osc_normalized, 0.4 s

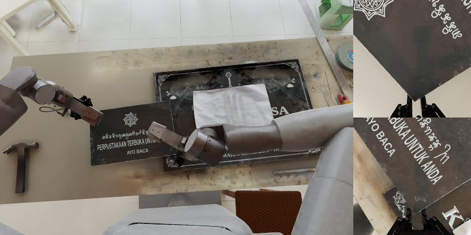R 235 -13 68, 4 27 -96, 85 -51 -11, 15. L 416 317 62, -1 -14 -99, -84 54 -7, 13. Camera 156 -17 855, 26 0 -96, -6 -100 -2

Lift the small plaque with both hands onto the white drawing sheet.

[0.109, -0.327, -0.003, 0.003, -0.005, 0.010, 0.98, 0.108, -0.338, 0.009, -0.003, 0.002, -0.003, 1.00]
